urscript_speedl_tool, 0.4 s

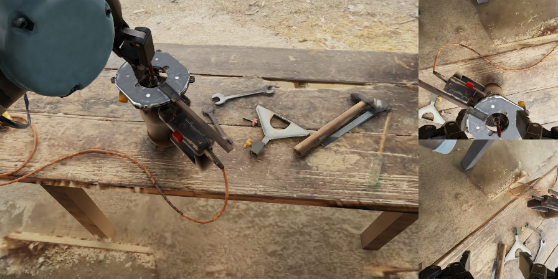R 342 420 263, -44 87 21, -65 -47 60, 66. L -162 376 401, 1 98 20, -94 -6 32, 67. Camera 756, -4 83 56, 100 5 0

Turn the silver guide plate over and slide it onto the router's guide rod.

speedl(in_tool([0.032, 0.018, 0.073, -0.07, 0.69, 0.97]), a=5) # right
rq_move(64) # right
speedl(in_tool([-0.150, -0.170, 0.047, 0.04, 0.38, 0.27]), a=5) # left
rq_move(115) # left
